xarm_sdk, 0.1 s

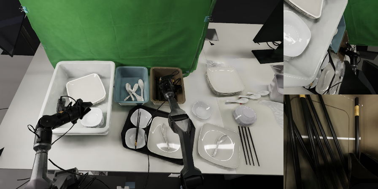R 594 -273 22, 39 -41 -82, 1 -89 45, 17. L 298 219 280, 70 -50 -51, 37 -36 86, 29. Camera -115 -37 1039, 55 -1 -84, 3 -100 3
right.set_servo_cartesian([594.2, -273.3, 22.5, 151.5, -20.3, 11.2])
right.set_gripper_position(142)
left.set_servo_cartesian([298.3, 218.7, 280.4, 120.9, -3.4, 52.0])
left.set_gripper_position(250)

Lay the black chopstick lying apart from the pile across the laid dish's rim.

right.set_servo_cartesian([596.3, -279.1, 15.2, 151.4, -20.2, 11.3])
right.set_gripper_position(141)
left.set_servo_cartesian([298.4, 218.6, 280.3, 120.9, -3.4, 51.9])
left.set_gripper_position(252)
